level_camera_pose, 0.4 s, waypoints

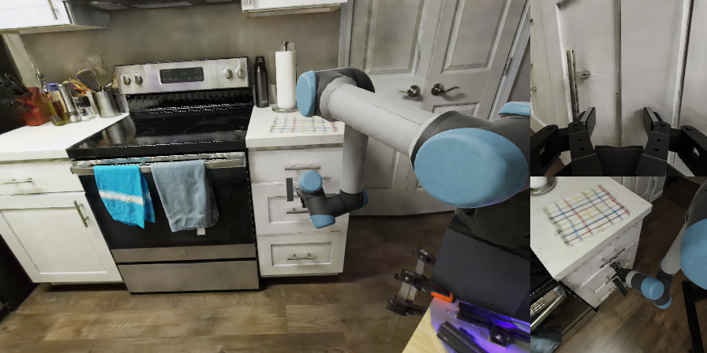R 133 617 998, 1 64 76, 0 -76 64, 53. Camera 355, -3 46 89, 100 6 0
R533654500501564576500424564053

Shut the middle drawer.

R533648495501564577501423564053
